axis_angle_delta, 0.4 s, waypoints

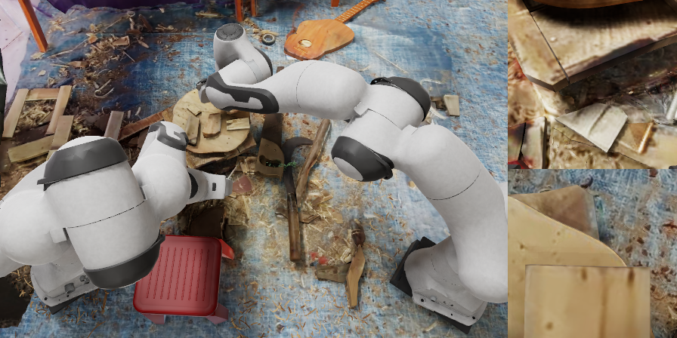R 494 106 138, 2 2 -100, 36 -93 -1, 56. L 222 186 70, 41 1 -91, 0 -100 -1, 75. Camera -234 14 1115, 45 1 -90, 5 -100 1

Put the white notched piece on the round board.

right position: 0.3 0.3 0.3; rotation: -0.12 -0.92 -0.38 0.5; gripper: 5.1
left position: -0.1 0.3 -0.1; rotation: 0.21 0.64 0.74 0.2; gripper: 7.7
